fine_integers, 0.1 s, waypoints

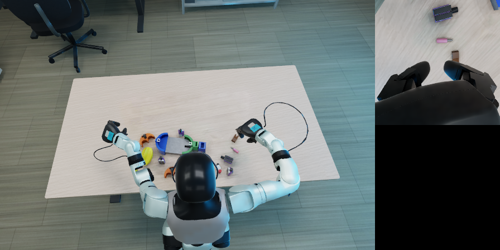R 301 -248 175, 0 0 -100, 70 72 0, 21, tips -11 68 126, -10 96 123, -47 42 56. L 397 349 172, 63 -22 -74, 58 78 26, 26, tips 11 63 126, 11 97 129, 46 40 54. Camera -112 27 1105, 47 -1 -88, -5 -100 -2
30053,-24783,17518,-11796,-29078,25,2058,-1062,6754,12551,-971,9552,12316,-4686,4237,5558,39653,34931,17161,8624,22449,243,2582,1079,6348,12581,1125,9660,12941,4575,3963,5416

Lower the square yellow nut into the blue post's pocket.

30027,-24715,17529,-11723,-29167,71,2570,-1059,6773,12548,-932,9414,12272,-4686,4238,5549,39454,31202,15100,12179,22599,-1217,3306,1065,6417,12567,1109,9599,12925,4575,3963,5416
